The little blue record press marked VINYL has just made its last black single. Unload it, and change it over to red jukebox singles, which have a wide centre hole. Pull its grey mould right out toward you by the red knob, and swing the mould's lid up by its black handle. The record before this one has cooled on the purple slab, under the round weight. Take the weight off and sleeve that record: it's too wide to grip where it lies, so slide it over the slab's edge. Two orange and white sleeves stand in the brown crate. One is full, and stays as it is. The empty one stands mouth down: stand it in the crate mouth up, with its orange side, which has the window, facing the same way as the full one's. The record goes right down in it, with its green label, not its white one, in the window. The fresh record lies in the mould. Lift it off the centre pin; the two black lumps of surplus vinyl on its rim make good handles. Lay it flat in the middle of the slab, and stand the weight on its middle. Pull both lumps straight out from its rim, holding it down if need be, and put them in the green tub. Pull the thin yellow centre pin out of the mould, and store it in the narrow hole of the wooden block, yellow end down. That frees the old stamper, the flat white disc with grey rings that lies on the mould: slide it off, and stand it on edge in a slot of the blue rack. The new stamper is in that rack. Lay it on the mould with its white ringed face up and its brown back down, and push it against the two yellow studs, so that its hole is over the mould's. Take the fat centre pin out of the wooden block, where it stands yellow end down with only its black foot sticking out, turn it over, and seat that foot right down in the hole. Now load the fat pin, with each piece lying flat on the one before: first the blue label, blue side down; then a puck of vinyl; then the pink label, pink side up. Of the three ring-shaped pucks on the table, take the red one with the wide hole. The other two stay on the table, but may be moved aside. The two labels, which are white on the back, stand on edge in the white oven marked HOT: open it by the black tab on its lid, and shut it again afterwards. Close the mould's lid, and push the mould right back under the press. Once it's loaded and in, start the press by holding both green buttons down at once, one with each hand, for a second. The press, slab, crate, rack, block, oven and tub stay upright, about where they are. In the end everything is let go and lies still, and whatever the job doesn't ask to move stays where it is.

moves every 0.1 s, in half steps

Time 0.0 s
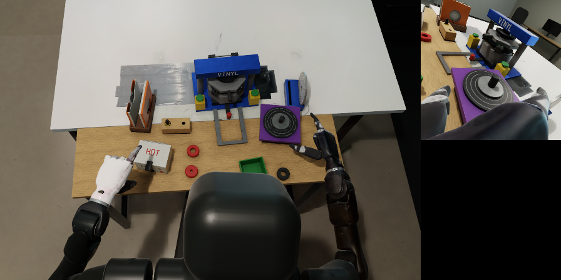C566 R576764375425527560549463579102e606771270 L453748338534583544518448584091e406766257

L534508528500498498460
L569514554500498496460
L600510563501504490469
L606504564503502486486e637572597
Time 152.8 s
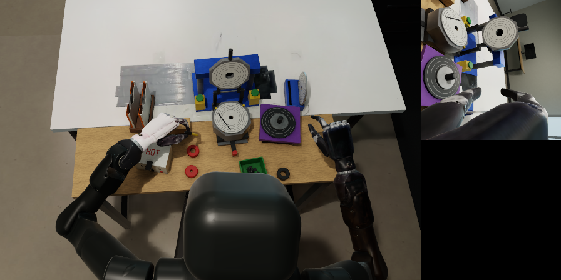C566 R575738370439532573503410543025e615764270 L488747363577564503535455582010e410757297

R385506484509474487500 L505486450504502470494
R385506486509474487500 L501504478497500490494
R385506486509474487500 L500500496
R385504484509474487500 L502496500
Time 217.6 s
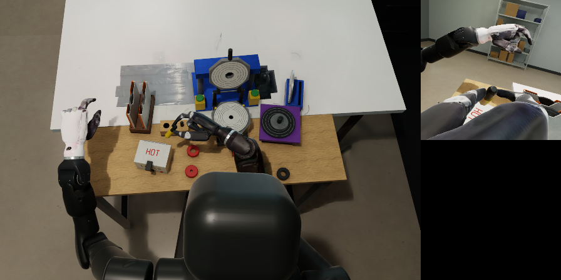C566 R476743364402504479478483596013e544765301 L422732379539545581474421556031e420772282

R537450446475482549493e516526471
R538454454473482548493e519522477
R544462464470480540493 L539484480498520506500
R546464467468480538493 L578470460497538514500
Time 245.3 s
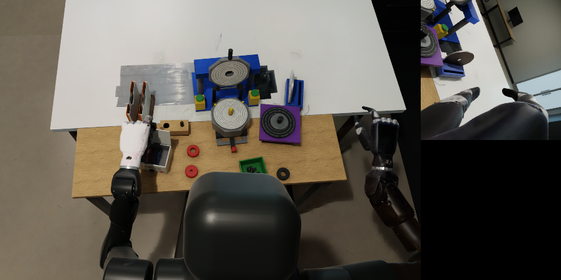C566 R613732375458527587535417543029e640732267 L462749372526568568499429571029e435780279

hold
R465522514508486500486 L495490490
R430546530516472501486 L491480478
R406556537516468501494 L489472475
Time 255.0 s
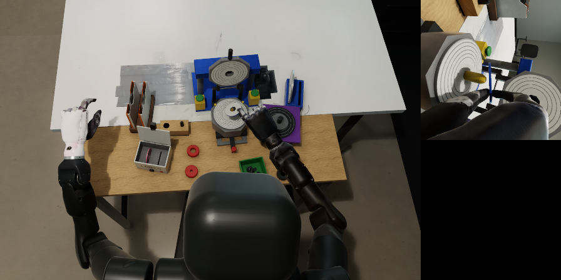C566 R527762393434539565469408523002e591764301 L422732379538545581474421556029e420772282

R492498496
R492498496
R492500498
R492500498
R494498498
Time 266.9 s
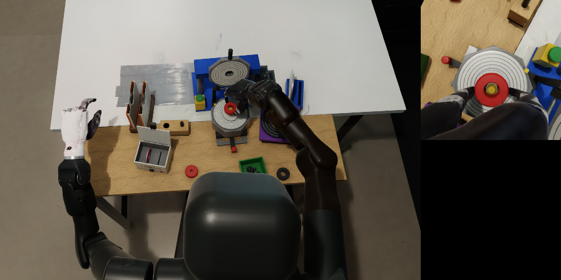C566 R523765394477596482450505586043e574721333 L422732379538545581474421556030e420772282

R504510502
R504514500
R504518500
R502516498
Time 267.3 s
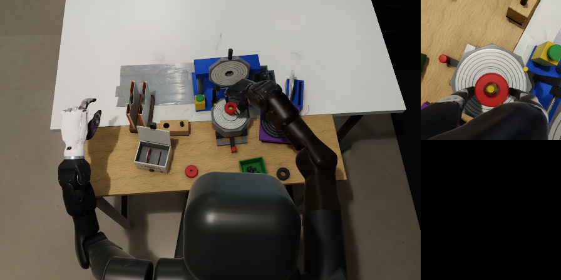C566 R523766395477596483450504587043e574721333 L422732379538545581474421556030e420772282

R502518498
R502520498
R502518498
R504518498
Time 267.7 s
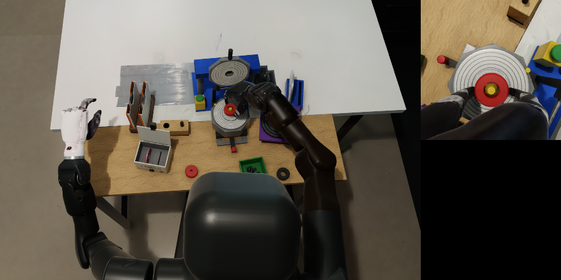C566 R523769395477596482450504587043e574723333 L422732379538545581474421556030e420772282

R504520500
R504518498
R504520498
R502520500
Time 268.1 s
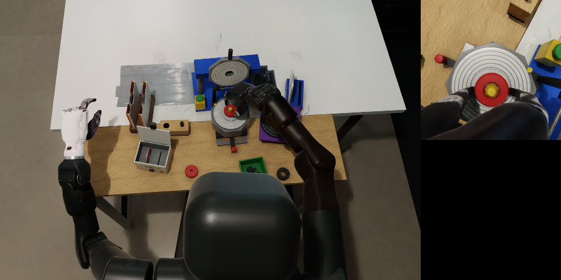C566 R523771395477596482450504587043e574724333 L422732379538545581474421556030e420772282

R502518498
R502512498
R502508498
R502506498
R502506500
R504506500
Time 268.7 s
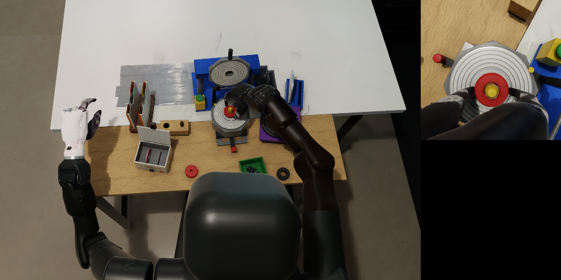C566 R523772395477596482450504587043e574724333 L422732379538545581474421556030e420772282

R502504498
R502504498
R502504498
R502504498
R502504500
hold
hold
hold
R500500500
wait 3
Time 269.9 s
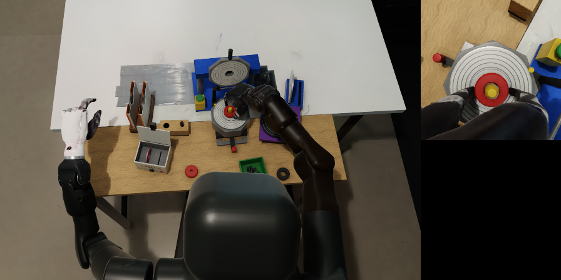C566 R523772395477596483450504587043e574724333 L422732379538545581474421556030e420772282

R500500500500500500521 L500500500500500500485
R500500500500500500521 L500502500500500500485
R500500500500500500516 L500500500500500500493
R498496502502500500506
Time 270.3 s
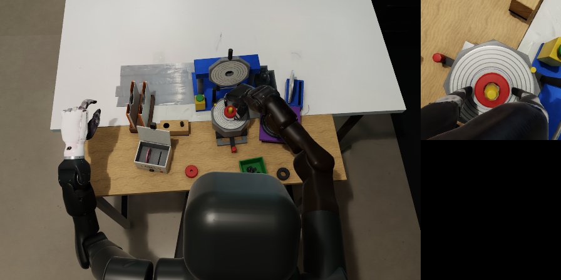C566 R523773395478596482450504587051e574725333 L422732379538545581474421556020e419772282

R498494502
R498496502
R500496502
R506472506 L514510495505508520500
R511448509 L528520493508516542500
R544430502507506518500 L531536484507518552500
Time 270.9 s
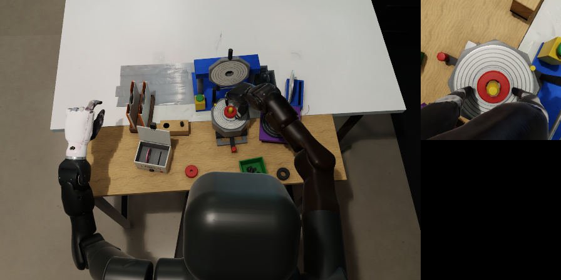C566 R523768394476596483450503586052e577724332 L427733378536547581494415552020e416770280

R574418490512510535500 L527542477505518552500e436464457
R613432484514518539500 L528548470501518552500e427456452
R631450483512526537500 L528556464499518556500
R629456477514526537500 L530554460499518556500
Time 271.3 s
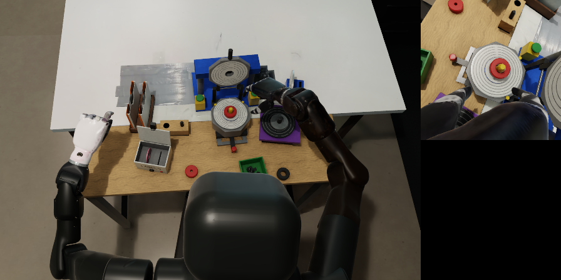C566 R538752392449586496460481590052e598728324 L433742373526556579532418548020e405764273

R625458475518528535500 L532552458499518554500e446452463
R625464473520532531500 L534550458499518552500e440442467
R623470469520532529500 L530554458497518554500
R620476465521532525500 L530554460497518554500
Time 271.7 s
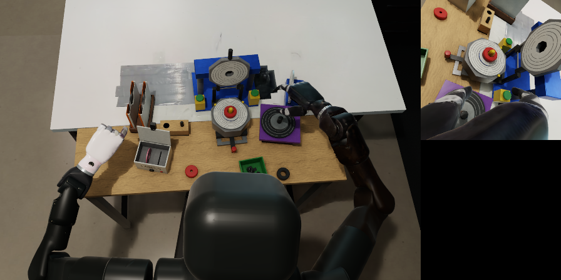C566 R557741388432570521486459590052e615737308 L439753365512563576566437541020e396755268

R620480465523536523500e549562401 L532552462495520554500
R618484464525536519500e533566400 L534550464495522552500e458436506
R614492464525536517500 L532548468495520552500e457430516
R612500462527536513500 L531546474495520554500
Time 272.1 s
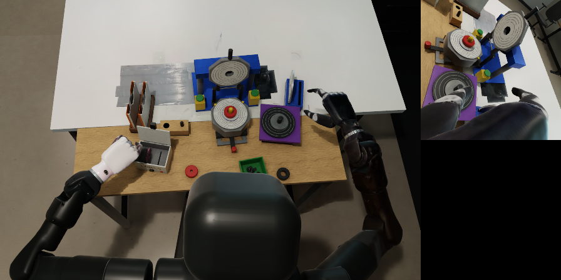C566 R579733384432552552513440579052e621748291 L445765358498569573589469533020e390745269

R614500464528538508500 L533542480497522552500
R614506464528536502500e489560416 L535542486497524550500e489458553
R612508464530534500500e476562425 L536542490497524550500e491452565
R604512464532532498500 L534536496497524552500
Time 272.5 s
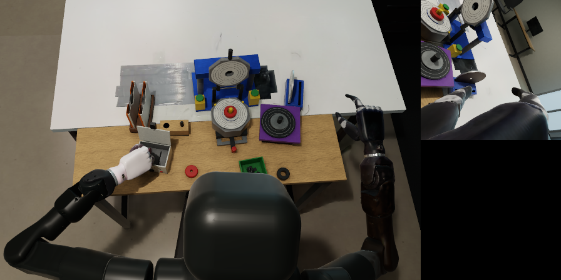C566 R601729379448535578530422555052e621757276 L450775354483569571598504519020e388738278

R604520466532530494500 L536534502497526550500
R567522478516518497500 L524514507500518530500e506454566
R526524491500506502500 L511492509503508510500e502472532
R502508498 L500492506
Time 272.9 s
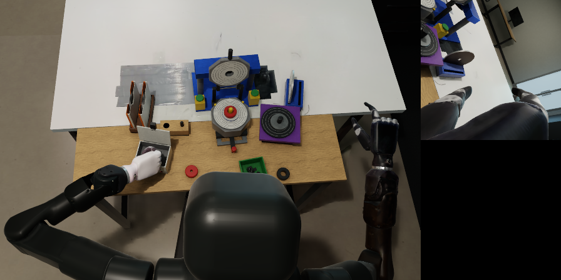C566 R613732376458528586534417543052e619761269 L453779354479566572597522508020e389731289

L500496504
L500496502
R500496500
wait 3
L496508508
L495516518
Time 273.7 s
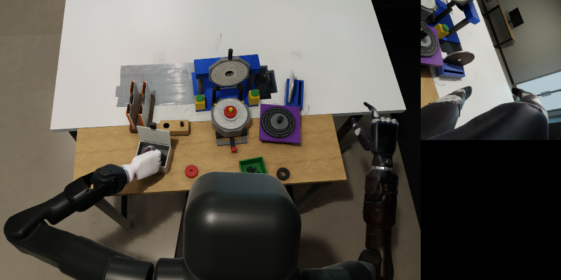C566 R612732376457527586534417543052e619761269 L453779355479566572597522508020e389731289

L493522524
L497522524e505488524
L499514514e503482520
L496504506
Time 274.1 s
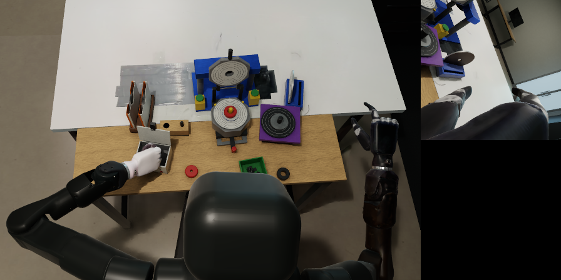C566 R612732376457527586534417543052e619761269 L453782359479566572597522508020e390730292

L496502502
hold
hold
L500500502500498500483
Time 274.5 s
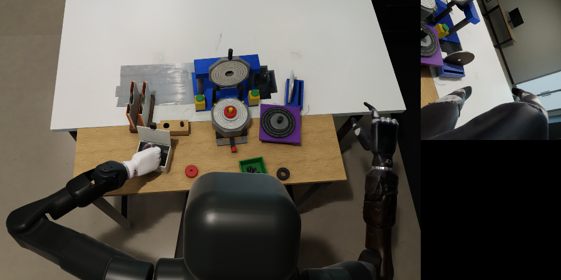C566 R612732376457527586534417543052e619761269 L453782359479566572597522508020e390730292

L500500500500498500483
hold
hold
hold
hold
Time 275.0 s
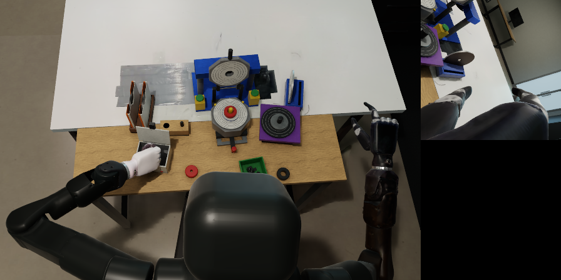C566 R612732376457527586534417543052e619761269 L453782359479566572597522509003e390730292

hold
L500488502
L500474502
L498458502
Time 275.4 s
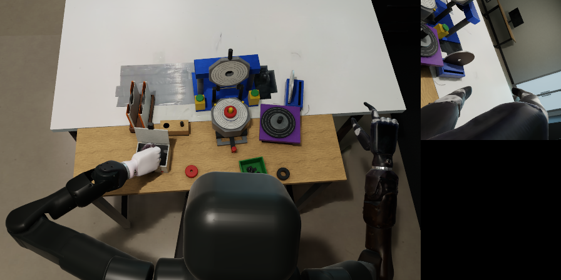C566 R612732376457527586534417543052e619761269 L452781358478567571597522509003e389728293

L498442504e489440515
L498430508e489426517
L498428504
L500422506
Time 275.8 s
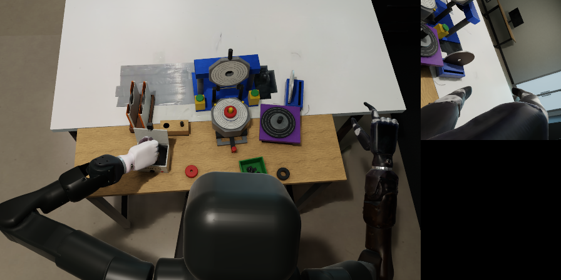C566 R612732376457527586534417543052e619761269 L452769359478567571597522510002e388718294

L502426502
L500452502e496454504
L500478502e498470504
L500494500
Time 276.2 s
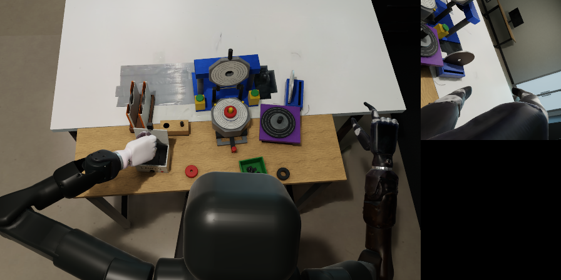C566 R612732376457527586534417543052e619761269 L451762360477565572597523511002e387711295

L504496498
L504498498
L504498496
hold
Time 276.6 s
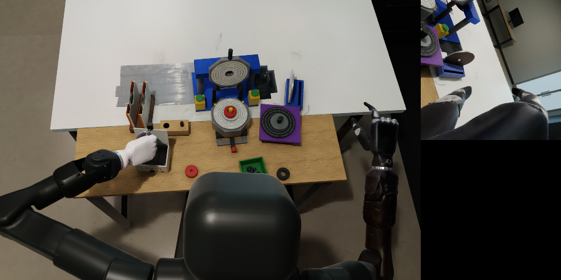C566 R612732376457527586534417543052e619761269 L452761360477565572597522510002e387711295

hold
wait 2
L534498470503498482500
L567496442506494462500
L589508437501492452500
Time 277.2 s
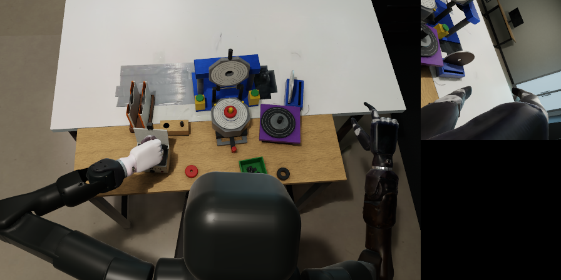C566 R612732376457527586534417543052e619761269 L461759354487565575599504514002e387715293

L595514449499492452500
L609512472501494450500
L614510490501494450500
L613508514501492452500
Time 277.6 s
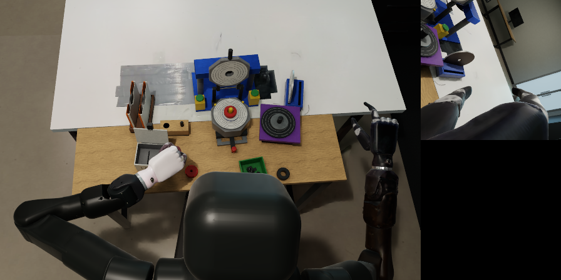C566 R612732376457527586534417543052e619761269 L482759351505564577594470518002e394734297

L612504528502492454500
L605504544502490456500
L599502553502492458500e611616514
L594500563502492460500e616608506
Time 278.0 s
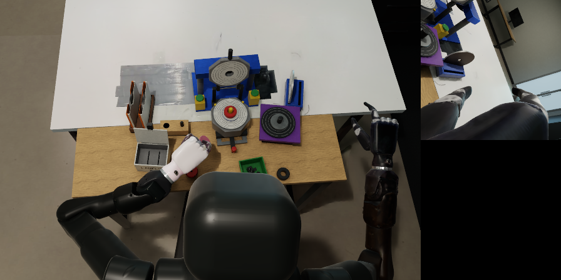C566 R612732376457527586534417543052e619761269 L502757361519557580580444522002e413755302

L588500569502490460500
L576500580502490460500
L569496586502488460500
L545490598504486458500e624552501
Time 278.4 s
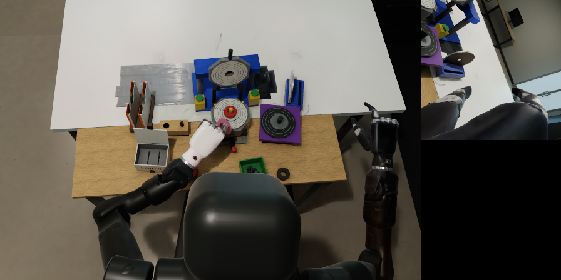C566 R612732376457527586534417543052e619761269 L516756377528548583560423524002e433767305

L531480600506486456500e628544497
L514506571500490472500
L510534540495496490500
L507532524
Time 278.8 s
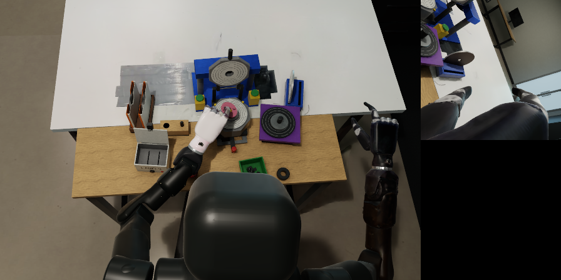C566 R612732376457527586534417543052e619761269 L518757389531542586545414525002e449772305

L503522520e528508496
L505512510e524508493
L504506504
L502508500
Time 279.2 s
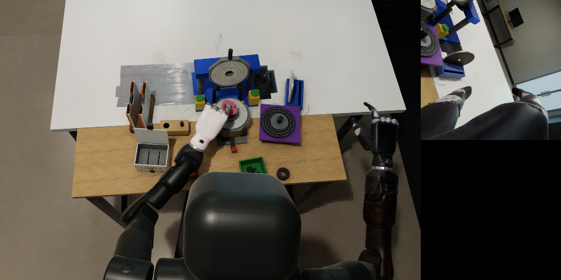C566 R612732376457527586534417543052e619761269 L519757392531541586544414525002e452772305

L502508498
L502508498
L502508498
L500506500
L500504500
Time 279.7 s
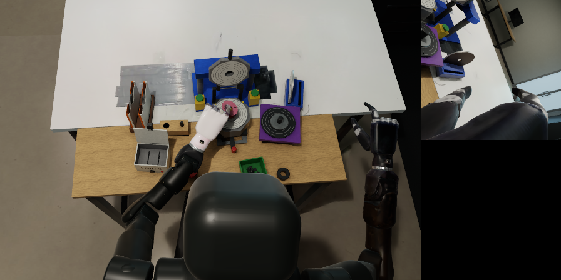C566 R612732376457527586534417543052e619761269 L519758392531542585545414525002e452772305

hold
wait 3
L502506500502502498500
L502510500504502496500
L504514500504502496500
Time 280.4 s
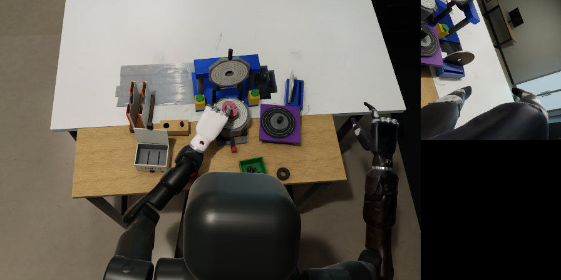C566 R612732376457527586534417543052e619761269 L520760391533539586544413523002e453773304

L504514502504502496500
L502514502506502494500e522508491
L502512502506502494500e523508489
L502514504
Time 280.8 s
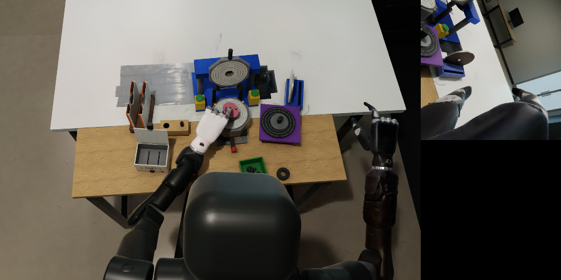C566 R612732376457527586534417543052e619761269 L520762392535535587542411519002e456774303

L502512506
L500508508
L501510510
L500514508
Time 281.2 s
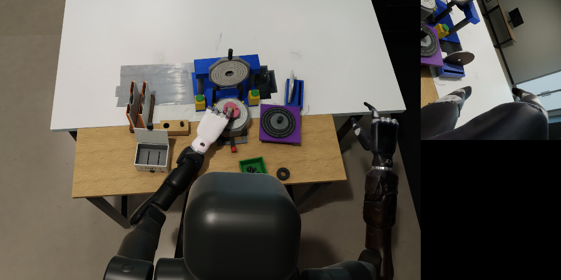C566 R612732376457527586534417543052e619761269 L521764393536534587541411518002e457774304

L498518506
L500512502
L500504502
hold
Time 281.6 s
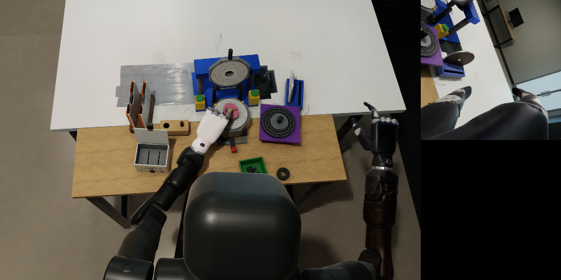C566 R612732376457527586534417543052e619761269 L521766393536535587541411519002e458774304

hold
hold
R500500500500500500477 L500502502500498500514
R500500500500500500477 L500502500500498500513
R500500500500500500491 L500500500500500500507
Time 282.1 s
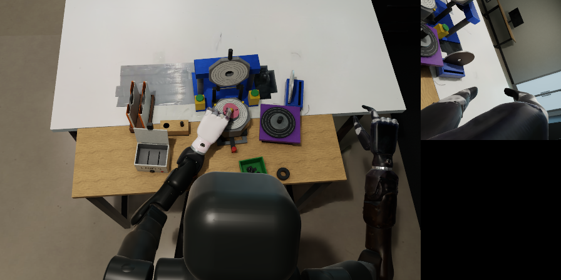C566 R612732376457527586534417543034e619761269 L521766393536535587541411519006e458774304

hold
hold
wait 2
R472514504495494520500 L495494486
R446526505488486541500 L489490475
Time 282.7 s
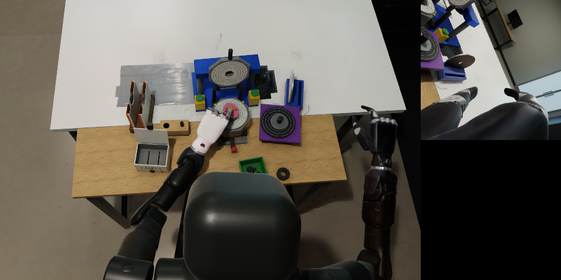C566 R610733376453525585540421546034e617763270 L521765392536535587541411519007e457774303

R420534504485476549500 L484490467
R410532505486472547500 L482492465
R398528501488468541500 L454468456492490492500
R388526496490464535500e443534519 L425448450483482485500
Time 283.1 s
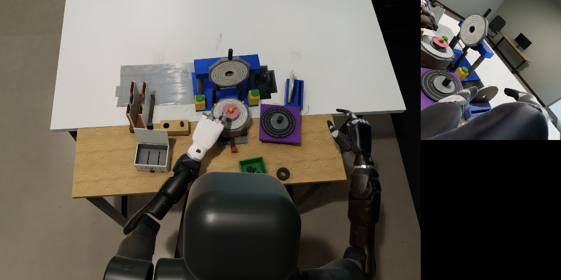C566 R592739375431516571550440563034e609768272 L515760385533539586538411525007e452777296

R381522490492462528500e445530517 L407436445483480479500
R379518488495462526500 L401440447483480477500e482526429
R381516486497464518500 L397442451485480477500e493522436
R383516486495466512500 L397444455485480477500
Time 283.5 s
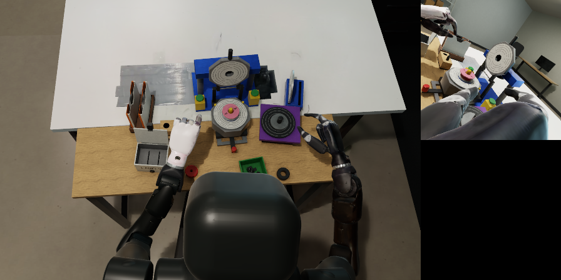C566 R570743372414507551541450576034e601772275 L496748376528546585519411542007e447782285

R383514484494468508500 L398446461487482477500
R383510482498470506500 L392446468489482477500
R381508482498470504500 L385452478491484476500e481502481
R381508482498472502500 L383454484493486478500e481500487
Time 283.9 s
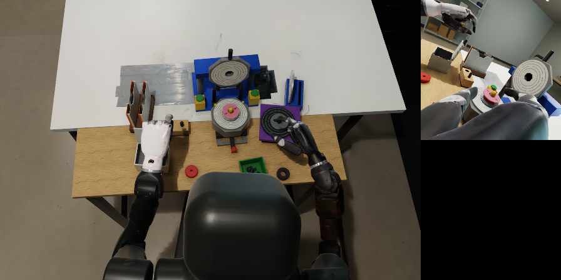C566 R548746369406506533527454585034e594774278 L475738371527549583498414552007e442782281

R381506484498474500500 L379464490495488480500
R379504486496476498500 L378466497497490480500
R379504488496478496500 L372476507495492482500
R379502490496478496500 L373480513497492484500e448482501
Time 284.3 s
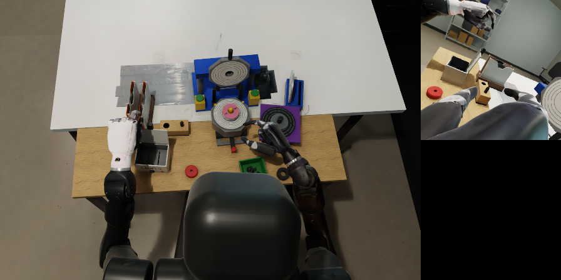C566 R528749366402509520514456589034e587775283 L456732371532548582485417554007e434780280

R377502493494480494500 L371490523497494486500e448480499
R378502497494482494500 L375496529499498486500
R376498499494482492500 L374500535501500490500
R376500503490482493500 L374504539502502492500
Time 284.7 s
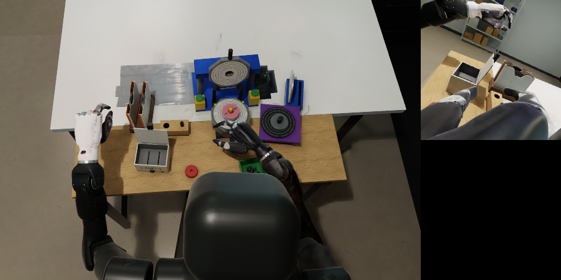C566 R506751365401515508501461592034e576774291 L433731376538545581476420556007e423775280

R376496507489482491500e409478551 L419504524
R374494511489484491500e403472551 L466496510
R369488513488484493500 L500492502
R371488515487484491500 L502494500
